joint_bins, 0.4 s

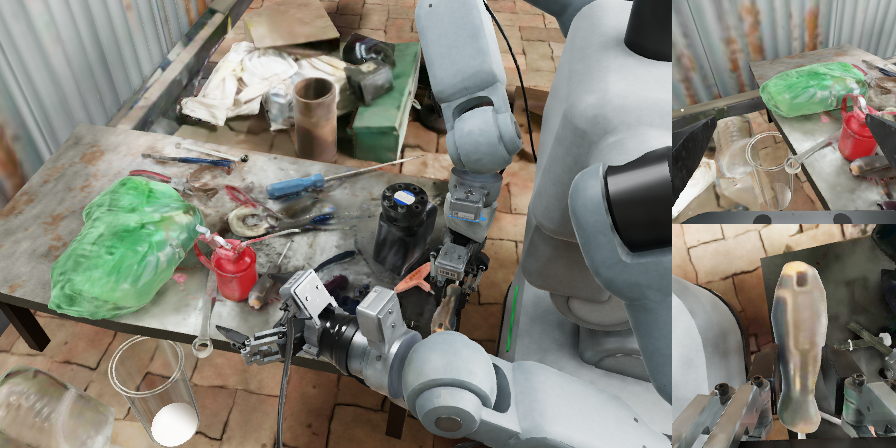R joints -132 -89 90 128 127 -24 30, 162 138 75, -2 34 -94, 100 -7 -5, 28. L joints 98 -62 -73 -135 -37 35 27, 421 331 246, 93 -26 -26, -27 -96 -4, 101. Camera 169 717 859, 21 -66 -72, -95 -31 0

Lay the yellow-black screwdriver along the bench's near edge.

102 128 126 121 113 120 139 0 128 128 128 128 128 128 128 255
